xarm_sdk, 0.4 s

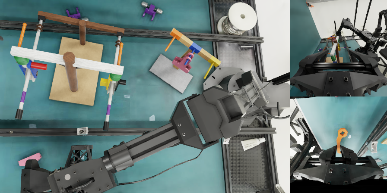R -223 -19 35, 1 -27 -96, 100 2 0, 11. L -2 164 276, -2 -99 -11, -100 3 -9, 80. Camera -171 -3 758, 22 -22 -95, -3 -97 22
right.set_servo_cartesian([-223.0, -19.0, 35.1, -180.0, 15.9, 91.4])
right.set_gripper_position(119)
left.set_servo_cartesian([-2.5, 164.5, 276.0, -141.1, -81.9, -130.2])
left.set_gripper_position(850)

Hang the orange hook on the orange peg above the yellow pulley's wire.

right.set_servo_cartesian([-205.7, -15.0, 103.5, -175.3, 13.0, 96.4])
right.set_gripper_position(0)
left.set_servo_cartesian([1.9, 138.6, 282.3, -132.2, -70.1, -139.1])
left.set_gripper_position(733)
